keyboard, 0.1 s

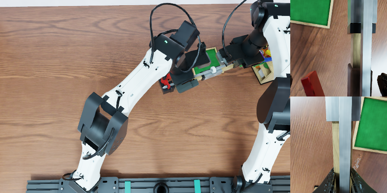R 284 767 387, -18 98 -6, -36 -1 93, 16. L 106 763 348, 33 93 13, 34 1 -94, 93. Camera 905, -3 94 33, 100 4 0

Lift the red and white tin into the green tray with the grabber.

R> x16
